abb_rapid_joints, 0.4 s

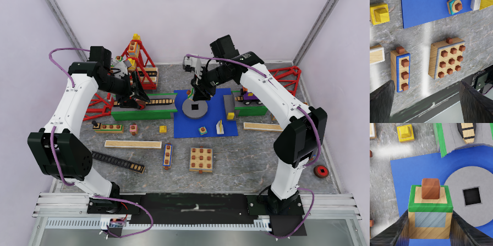R joints 28 109 107 -53 -38 -39, 360 -9 231, 10 76 -64, 99 -16 -4, 31. L joints -2 95 92 -65 34 -16, 336 190 221, 29 -57 -77, 3 -80 60, 55. Camera -110 4 850, 49 3 -87, 1 -100 -3
T_ROB_R: MoveAbsJ [28.1,109.3,107.4,-53.0,-38.3,-38.7], vmax, fine, tool0;
T_ROB_R: g_MoveTo 31.2;
T_ROB_L: MoveAbsJ [-1.8,95.0,91.9,-64.7,34.4,-16.3], vmax, fine, tool0;
T_ROB_L: g_MoveTo 55.5;

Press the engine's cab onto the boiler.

T_ROB_R: MoveAbsJ [28.1,108.2,107.8,-52.5,-39.0,-38.1], vmax, fine, tool0;
T_ROB_R: g_MoveTo 17.4;
T_ROB_L: MoveAbsJ [-7.5,95.5,95.2,-57.2,44.4,-26.4], vmax, fine, tool0;
T_ROB_L: g_MoveTo 56.5;
